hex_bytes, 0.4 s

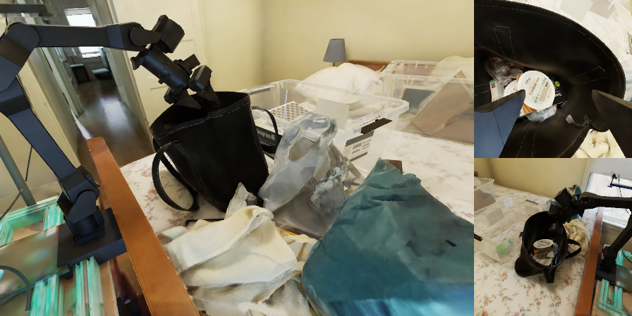R -101 195 650, 63 73 25, 68 -37 -63, 86. Camera 509, -3 51 86, 100 6 0

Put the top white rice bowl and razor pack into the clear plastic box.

7CA7518BB8027876E9000
